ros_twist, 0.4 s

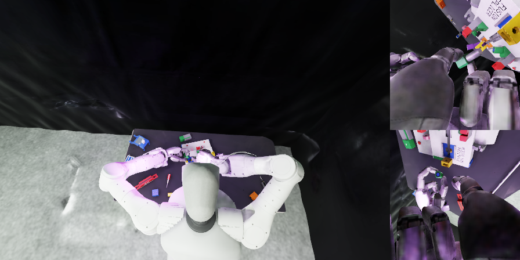R 377 20 247, 45 21 -87, -33 -87 -38, 32, tips -40 -74 200, -36 -113 198, -18 -75 99, 1 -78 91, 19 -87 80. L 423 98 151, -21 -83 -52, 98 -17 -12, 17, tips -40 83 194, -40 110 196, -17 75 101, 3 76 93, 21 82 84. Camera -86 36 1324, 53 2 -85, 8 -100 2

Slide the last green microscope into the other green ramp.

right_twist: {linear: {x: 0.000, y: 0.000, z: 0.000}, angular: {x: 0.00, y: 0.00, z: 0.00}}
right_gripper: {position: 0.035}
right_thumb: {thumb_x: 0.000, thumb_y: 0.000, thumb_z: 0.000}
right_index: {index_x: 0.000, index_y: 0.000, index_z: 0.000}
right_middle: {middle_x: 0.000, middle_y: 0.000, middle_z: 0.000}
right_ring: {ring_x: 0.000, ring_y: 0.000, ring_z: 0.000}
right_little: {little_x: 0.000, little_y: 0.000, little_z: 0.000}
left_twist: {linear: {x: -0.016, y: -0.036, z: 0.027}, angular: {x: -0.20, y: 0.13, z: 0.13}}
left_gripper: {position: 0.011}
left_thumb: {thumb_x: 0.000, thumb_y: 0.000, thumb_z: 0.000}
left_index: {index_x: 0.000, index_y: 0.000, index_z: 0.000}
left_middle: {middle_x: 0.000, middle_y: 0.000, middle_z: 0.000}
left_ring: {ring_x: 0.000, ring_y: 0.000, ring_z: 0.000}
left_little: {little_x: 0.000, little_y: 0.000, little_z: 0.000}
